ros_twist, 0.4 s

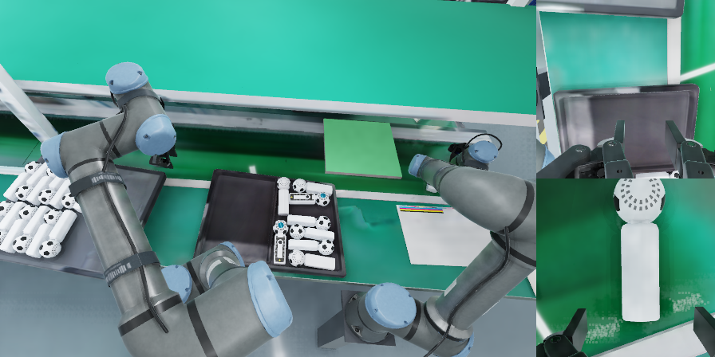R 539 -651 72, 30 -9 -95, -32 -95 -1, 87. L 320 347 378, 10 0 -99, 99 -5 10, 37. Camera -181 36 1039, 57 2 -82, 7 -100 2

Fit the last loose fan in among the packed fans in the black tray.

right_twist: {linear: {x: 0.001, y: -0.002, z: -0.024}, angular: {x: 0.02, y: 0.09, z: -0.02}}
right_gripper: {position: 0.069}
left_twist: {linear: {x: 0.000, y: 0.000, z: 0.000}, angular: {x: 0.00, y: 0.00, z: 0.00}}
left_gripper: {position: 0.036}
